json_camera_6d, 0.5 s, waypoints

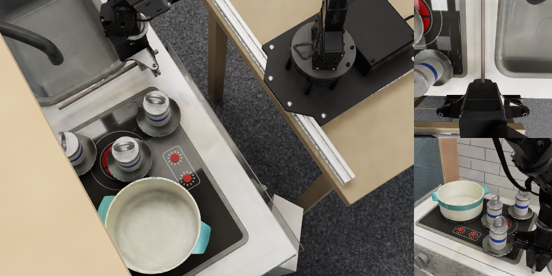R -96 -121 740, 1 30 95, -54 -80 26, 5. Camera 704, 0 -31 -95
{"arm": {"position": [-0.096, -0.121, 0.740], "rotation": [-0.840, 0.519, -0.155, -0.542, -0.799, 0.261], "gripper": 0.005}}

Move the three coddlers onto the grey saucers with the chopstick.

{"arm": {"position": [-0.094, -0.115, 0.754], "rotation": [-0.844, 0.518, -0.140, -0.537, -0.804, 0.256], "gripper": 0.000}}
